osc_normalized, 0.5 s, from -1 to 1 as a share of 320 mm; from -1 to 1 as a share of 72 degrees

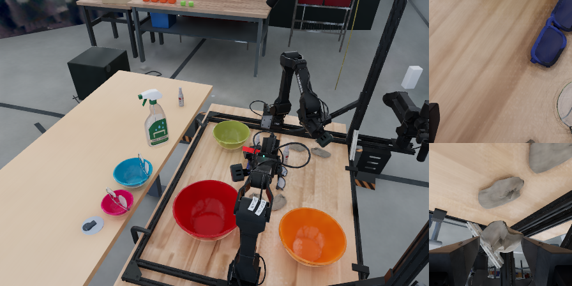R -213 -309 99, -53 -36 -77, 55 -83 1, 54. L 58 48 157, 36 -62 -70, -87 -49 -1, 79. Camera -33 887 981, 21 -74 -64, -96 -27 0

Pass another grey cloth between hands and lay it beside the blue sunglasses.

[-0.001, 0.002, 0.087, 0.000, 0.000, 0.000, -0.18, 0.000, 0.000, 0.000, 0.000, 0.000, 0.000, -0.99]
